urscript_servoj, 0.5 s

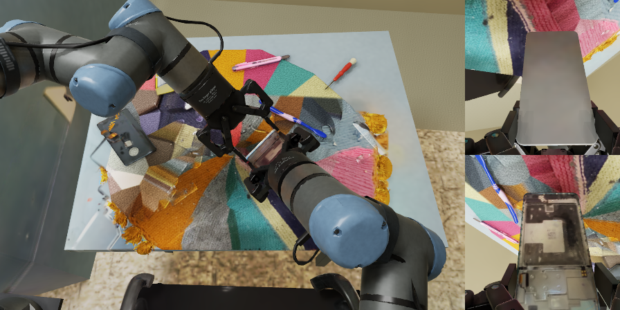R joints -8 -99 -130 -10 52 -163, 367 -6 164, 66 31 -68, -67 66 -35, 75. L joints -108 -103 -110 -67 42 -51, 372 9 184, -33 -68 -66, 67 -66 34, 75. Camera 61 3 765, 44 8 -90, 9 -99 -5
servoj([-0.1420, -1.7314, -2.2767, -0.1793, 0.9067, -2.8444]) # right
rq_move(36) # right
servoj([-1.8815, -1.8010, -1.9146, -1.1652, 0.7359, -0.8909]) # left
rq_move(36) # left

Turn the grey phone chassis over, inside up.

servoj([-0.1269, -1.6586, -2.2905, -0.2586, 0.9298, -2.7136]) # right
rq_move(65) # right
servoj([-1.8412, -1.7765, -1.8744, -1.2755, 0.7504, -0.7905]) # left
rq_move(0) # left
